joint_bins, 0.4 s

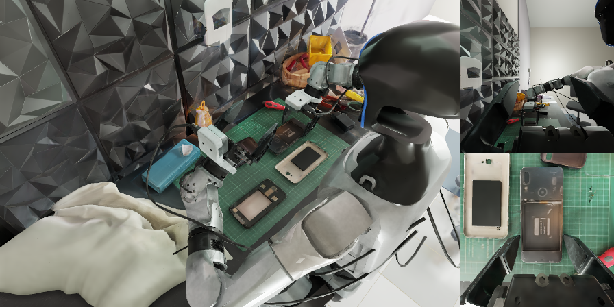R joints -48 -65 55 22 23 -2 68, 279 -194 15, 0 48 -88, 100 -1 -1, 69. L joints -27 65 -35 -18 -88 -23 -58, 222 53 266, 1 -85 52, -100 0 2, 81. Camera -38 367 663, 45 -43 -78, -69 -73 0

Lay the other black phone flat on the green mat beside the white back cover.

128 127 128 124 128 131 127 170 128 128 128 128 128 128 128 254
